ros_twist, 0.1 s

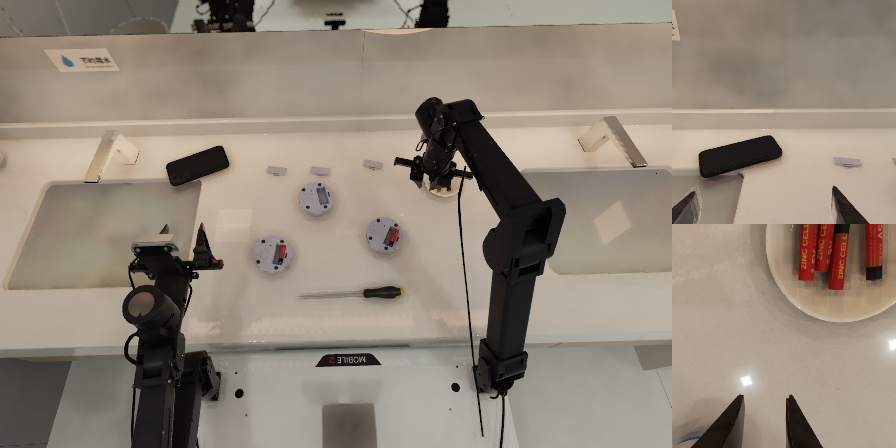R 416 -201 89, 9 -1 -100, -27 -96 -1, 20. L 258 311 191, 100 -1 -2, -1 -100 4, 64. Camera -80 21 826, 48 -1 -88, -2 -100 -1

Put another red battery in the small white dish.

right_twist: {linear: {x: -0.225, y: 0.157, z: 0.010}, angular: {x: 0.21, y: 0.24, z: -0.32}}
right_gripper: {position: 0.021}
left_twist: {linear: {x: 0.000, y: 0.000, z: 0.000}, angular: {x: 0.00, y: 0.00, z: 0.00}}
left_gripper: {position: 0.064}
